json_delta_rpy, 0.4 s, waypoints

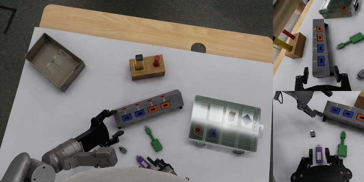R 149 -13 42, 47 72 -51, 84 -54 0, 29. L 249 100 67, 65 -58 -49, -76 -42 -50, 59. Camera 134 17 944, 24 4 -97, 18 -98 0

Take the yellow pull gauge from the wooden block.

{"right": {"position": {"x": 136.3, "y": 2.3, "z": 55.3}, "rotation": {"roll": -3.6, "pitch": 2.0, "yaw": 18.2}, "grip": 0.42}, "left": {"position": {"x": -4.3, "y": 0.2, "z": 4.7}, "grip": 0.85}}
